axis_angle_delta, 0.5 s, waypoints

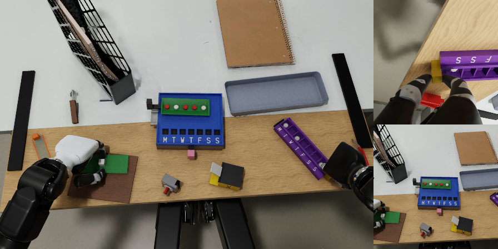R 383 -320 29, 22 -22 -95, 82 57 6, 14, tips 6 56 209, 13 87 202, -3 54 137, -25 64 135, -47 75 135. L 419 268 19, 0 -50 -87, 100 0 0, 27, tips 8 51 191, 16 132 185, 25 88 133, 47 95 126, 69 106 120. Camera 119 51 891, 42 0 -91, -1 -100 0

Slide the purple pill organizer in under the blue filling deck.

right position: 1.0 0.4 0.0; rotation: -0.14 0.02 0.99 5.8; gripper: 0.0; thumb: 0.0 0.0 0.0; index: 0.0 0.0 0.0
left position: 0.2 -0.1 2.6; rotation: -0.79 -0.50 -0.35 0.8; gripper: 4.0; thumb: 0.0 -0.3 -0.1; index: 0.0 0.1 0.0
